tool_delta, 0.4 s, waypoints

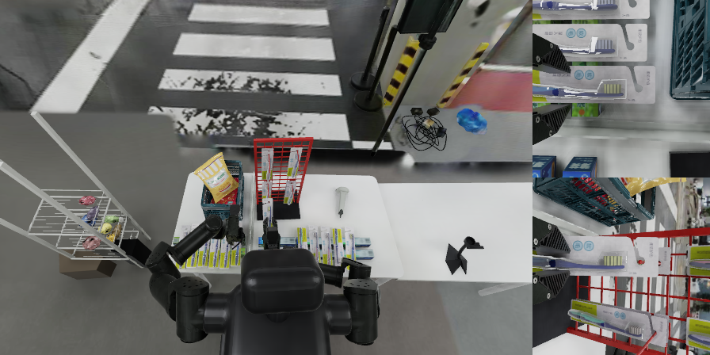R 27 1249 554, -5 38 92, 100 0 5, 21. L -140 1357 478, 0 100 9, 100 0 1, 38. Camera 1429, 1 84 54, 100 -1 0

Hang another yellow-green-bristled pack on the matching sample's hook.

R505504542507510498493 L498501507500500500483
